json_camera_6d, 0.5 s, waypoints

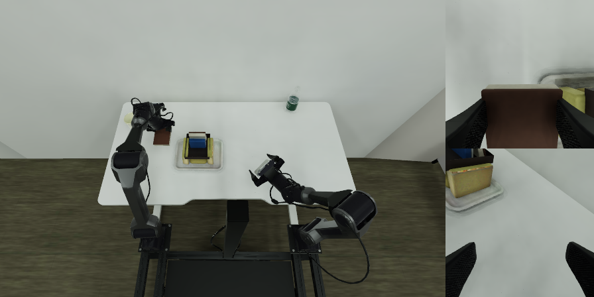R 162 69 1010, -40 -42 82, 74 -67 1, 99. L -283 -92 1098, 10 26 96, 100 -2 -10, 65. Camera 1033, 1 -50 -87
{"right": {"position": [0.162, 0.069, 1.010], "rotation": [-0.543, -0.609, -0.577, 0.740, -0.672, 0.013], "gripper": 0.099}, "left": {"position": [-0.283, -0.092, 1.098], "rotation": [0.006, -0.965, 0.260, 0.995, -0.019, -0.096], "gripper": 0.065}}

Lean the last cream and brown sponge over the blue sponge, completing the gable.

{"right": {"position": [0.163, 0.069, 1.010], "rotation": [-0.544, -0.610, -0.576, 0.741, -0.672, 0.012], "gripper": 0.100}, "left": {"position": [-0.233, -0.096, 1.014], "rotation": [0.001, -0.991, -0.137, 0.968, 0.036, -0.249], "gripper": 0.024}}
